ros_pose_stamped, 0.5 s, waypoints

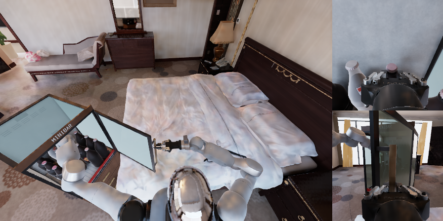R 388 152 419, -2 99 -14, 100 2 0, 17. L 511 978 302, 43 71 -56, 85 -53 -1, 24. Camera -68 73 1261, 70 0 -72, 1 -100 1
right_pose: {position: {x: 0.3877, y: 0.1516, z: 0.4194}, orientation: {x: -0.528, y: -0.540, z: -0.459, w: 0.468}}
right_gripper: {position: 0.0172}
left_pose: {position: {x: 0.5107, y: 0.9777, z: 0.3018}, orientation: {x: -0.772, y: -0.428, z: -0.408, w: 0.233}}
left_gripper: {position: 0.0245}

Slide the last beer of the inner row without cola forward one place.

right_pose: {position: {x: 0.3916, y: 0.1493, z: 0.4204}, orientation: {x: -0.530, y: -0.538, z: -0.462, w: 0.465}}
right_gripper: {position: 0.0000}
left_pose: {position: {x: 0.5140, y: 0.9812, z: 0.3130}, orientation: {x: -0.765, y: -0.428, z: -0.419, w: 0.235}}
left_gripper: {position: 0.0000}
